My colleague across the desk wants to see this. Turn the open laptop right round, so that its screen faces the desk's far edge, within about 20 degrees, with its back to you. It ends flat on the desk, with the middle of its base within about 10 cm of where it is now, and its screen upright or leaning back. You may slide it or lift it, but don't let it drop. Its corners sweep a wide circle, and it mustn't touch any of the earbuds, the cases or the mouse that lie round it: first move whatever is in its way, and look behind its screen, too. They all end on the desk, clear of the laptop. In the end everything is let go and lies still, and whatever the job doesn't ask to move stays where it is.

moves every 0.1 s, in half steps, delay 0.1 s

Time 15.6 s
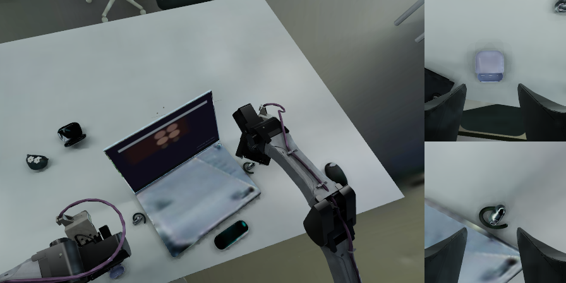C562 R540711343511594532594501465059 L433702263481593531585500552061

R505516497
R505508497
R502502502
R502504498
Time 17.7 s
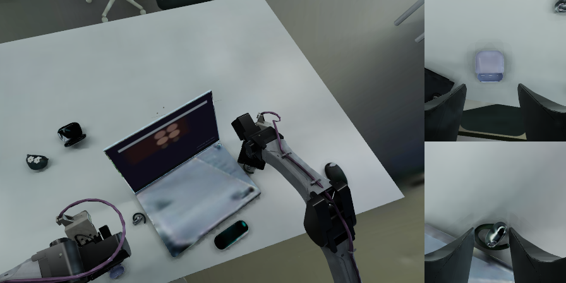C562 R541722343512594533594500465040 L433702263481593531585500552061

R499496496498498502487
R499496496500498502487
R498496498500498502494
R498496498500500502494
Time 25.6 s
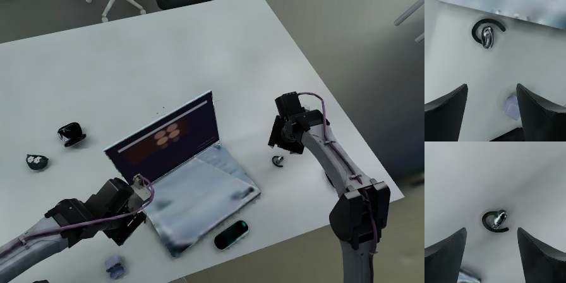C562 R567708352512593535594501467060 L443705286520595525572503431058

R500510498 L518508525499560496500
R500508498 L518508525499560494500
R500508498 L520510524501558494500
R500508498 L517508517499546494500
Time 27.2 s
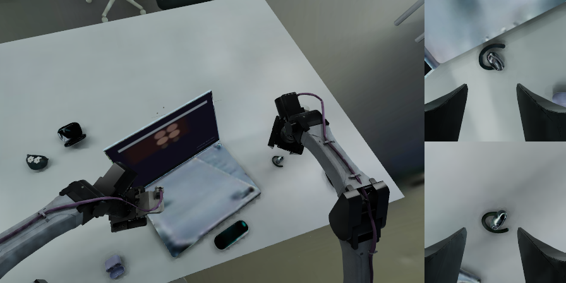C562 R567709352512593535594500467060 L447708293533594508517503401058

L506502501
hold
hold
hold
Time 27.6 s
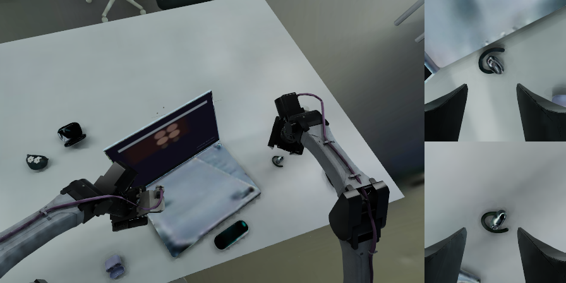C562 R567710352512593534594500467060 L448709293535593507517501401058

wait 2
L500512500
L500524500500502500500
L499536496
L492546488495502503500
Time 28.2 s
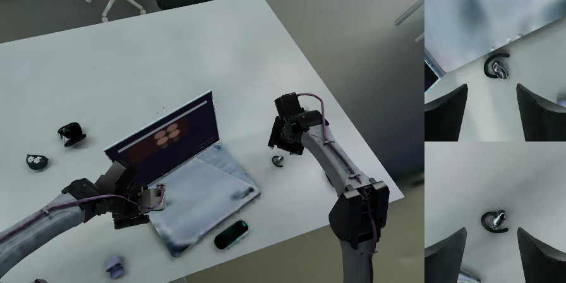C562 R567710352512593534594500467060 L450709295537592510517504401058

L487552480493502505500
L486548477493502507500
L486542477493502507500
L485532479493502505500
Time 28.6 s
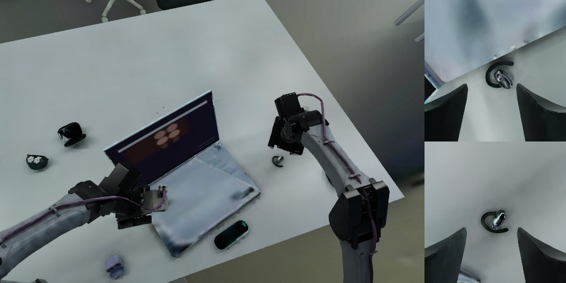C562 R567710352512593534594500467060 L450714296538592510516504401058

L485530479493500505500
L487532480495500505500
L487536480493500505500
L486538477493500505500
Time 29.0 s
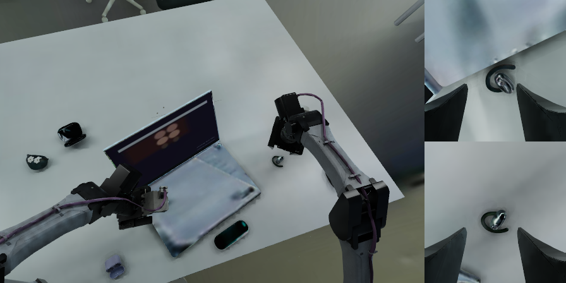C562 R567710352512593534594500467060 L450716296538592510516504401058

L486530477493500505500
L484524477493500505500
L485518479493500505500
L485518479493500505500
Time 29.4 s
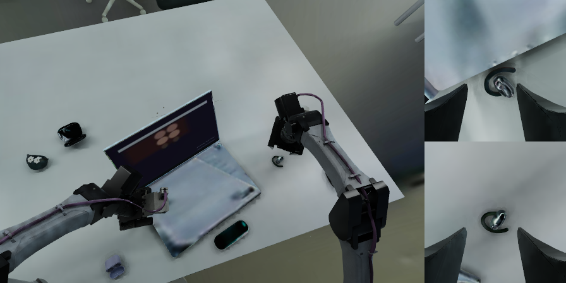C562 R567710352512593534594500467060 L450718296538592510516504401058

L485518479493500505500
L485518479493500505494
L488514484495500505494
L494508489497500504487
L497504493498500502487
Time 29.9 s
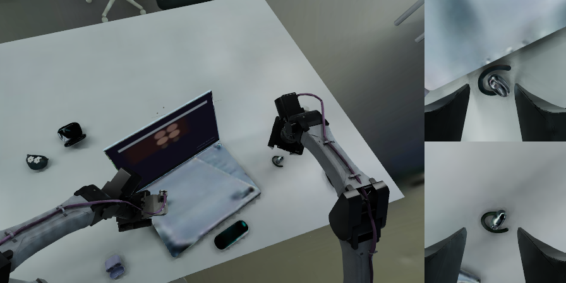C562 R567710352512593534594500467060 L449720294536593508516502401051

L497502495500500502487
L498502498500500502487
L498500498500500502487
L500500498500500500487
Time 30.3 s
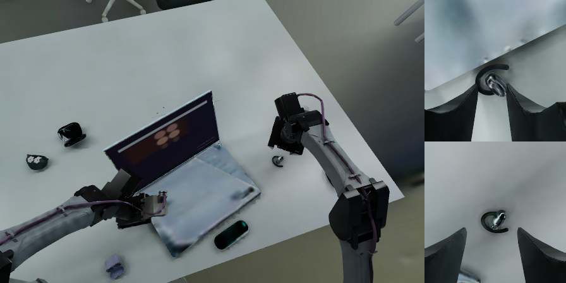C562 R567710352512593534594500467060 L448721294536593507516502401033

L500500500500500500487
L500500500500500500494
L500500498500500500494
L500500500500500500494
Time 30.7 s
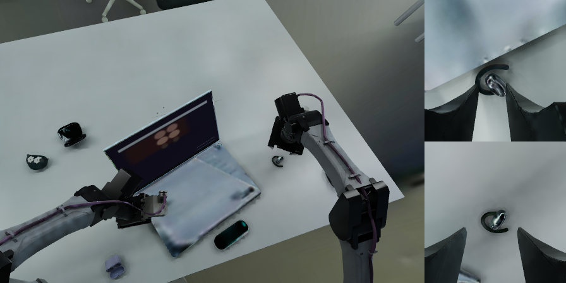C562 R567710352512593534594500467060 L448721294536593507516502401032

L498500500500500500504
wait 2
L500480500
L500460500
L480448497
L467438503511500494500
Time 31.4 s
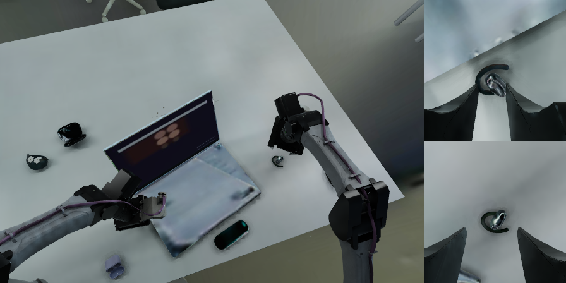C562 R567710352512593534594500467060 L447721291533594504515498401032

L450444506516500490500
L434464493512502492500
L430482480505504495500
L433488479505506495500
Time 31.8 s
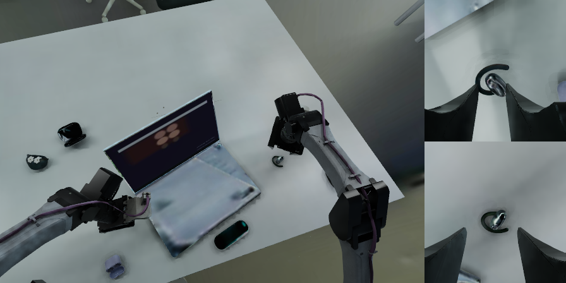C562 R567710352512593534594500467060 L436714289533594506518500402032

L440490484507508495500
L449490490507508493500
L463500492507508495500
L473506493507506493500
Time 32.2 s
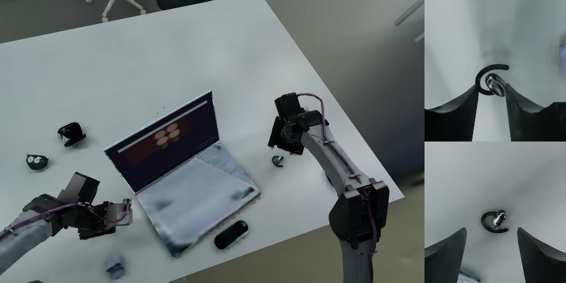C562 R567710352512593534594500467060 L424714284533594506518500402032

L483506495507506495500
L493506503507504495500
L503506509507504493500
L504508511507502493500
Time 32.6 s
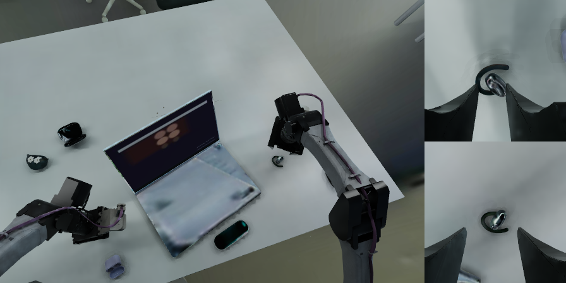C562 R567710352512593534594500467060 L420717282533594505517499401032

L505510509505502495500
L507510509505502495500
L507512507
L505512505
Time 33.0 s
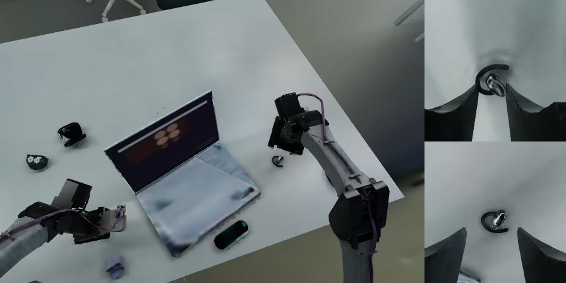C562 R567710352512593534594500467060 L420719283533594507516501401032

L505506505
L505502507
L507498509
L507498507
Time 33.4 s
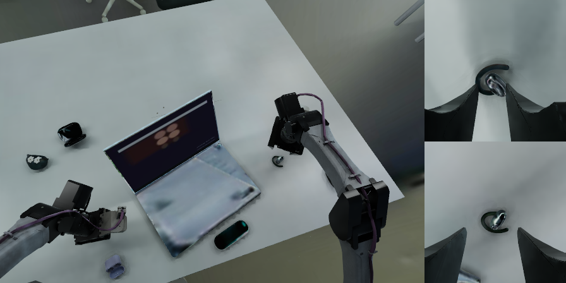C562 R567710352512593534594500467060 L420721282533594506516501401032

L507498507
L505498507
L505498505
L504498503
hold
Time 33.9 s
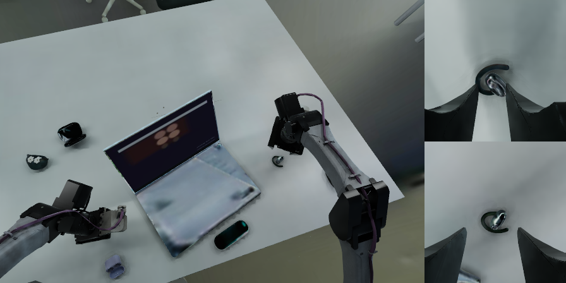C562 R567710352512593534594500467060 L421721283535593507516502401032

hold
hold
hold
R487500482498504500500 L500500502500500500524
